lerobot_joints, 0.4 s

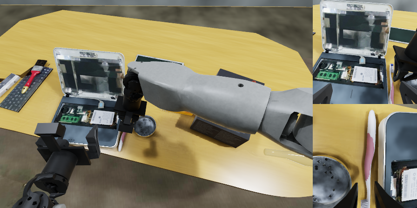R joints -59 -4 90 59 19 28 67, 525 205 49, -23 22 -95, 13 97 19, 22. L joints -31 7 12 -128 11 31 6, 439 314 191, 92 -2 -39, 0 -100 4, 89. Camera 274 111 627, 49 -2 -87, -1 -100 2
{"right_j1.pos": -59.0, "right_j2.pos": -4.0, "right_j3.pos": 89.5, "right_j4.pos": 59.5, "right_j5.pos": 18.9, "right_j6.pos": 27.9, "right_j7.pos": 67.2, "right_grip.pos": 24, "left_j1.pos": -30.9, "left_j2.pos": 6.6, "left_j3.pos": 12.1, "left_j4.pos": -128.0, "left_j5.pos": 11.4, "left_j6.pos": 31.3, "left_j7.pos": 6.4, "left_grip.pos": 99}

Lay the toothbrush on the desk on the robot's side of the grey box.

{"right_j1.pos": -58.5, "right_j2.pos": -2.9, "right_j3.pos": 90.1, "right_j4.pos": 57.9, "right_j5.pos": 19.5, "right_j6.pos": 28.5, "right_j7.pos": 66.7, "right_grip.pos": 24, "left_j1.pos": -30.9, "left_j2.pos": 6.6, "left_j3.pos": 12.1, "left_j4.pos": -128.0, "left_j5.pos": 11.4, "left_j6.pos": 31.3, "left_j7.pos": 6.4, "left_grip.pos": 99}
